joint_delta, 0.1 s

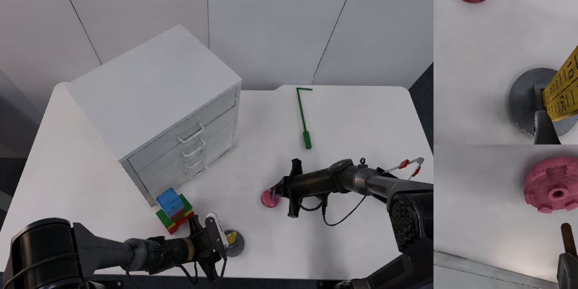R joints 4 101 -38 62 37 52, 273 -164 82, 13 58 -81, -98 19 -2, 6. L joints -66 99 -24 3 -22 1, 127 0 84, 24 -61 -75, -94 -35 -1, 35. Camera -11 6 892, 48 0 -88, -1 -100 -1

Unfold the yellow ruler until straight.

R494523503524505465494 L506507499501486493499
